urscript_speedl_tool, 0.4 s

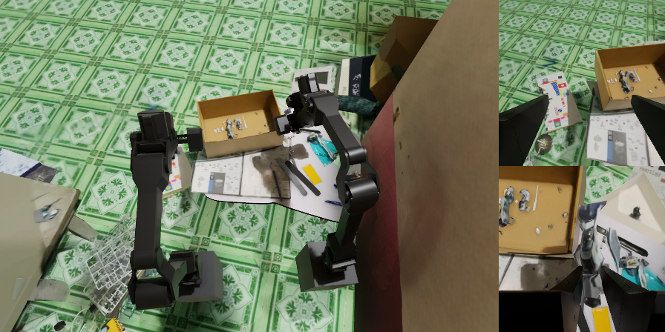R 154 809 578, -15 91 39, 95 2 32, 15. L -230 679 454, -8 64 77, 100 2 8, 86. Camera 971, -1 89 46, 100 1 0

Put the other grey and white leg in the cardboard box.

speedl(in_tool([0.133, -0.212, 0.119, -0.12, 0.04, 0.18]), a=5) # right
rq_move(255) # right
speedl(in_tool([0.000, 0.000, 0.000, 0.00, 0.00, 0.00]), a=5) # left
rq_move(0) # left
